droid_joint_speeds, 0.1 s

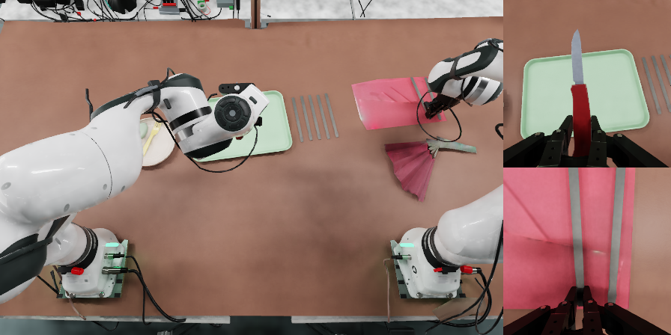R joints -4 26 -11 -131 12 154 -34, 505 -664 21, -1 0 -100, 17 -99 0, 11. L joints -133 21 74 -130 7 148 -68, 361 56 215, 45 1 -89, 1 -100 0, 27. Camera -97 12 1028, 36 1 -93, 0 -100 -1

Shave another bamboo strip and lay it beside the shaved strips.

[-0.03, -0.26, 0.07, 0.41, 0.13, -1.20, 0.43, 1.00, 0.00, 0.00, 0.00, 0.00, 0.00, 0.00, 0.00, 1.00]
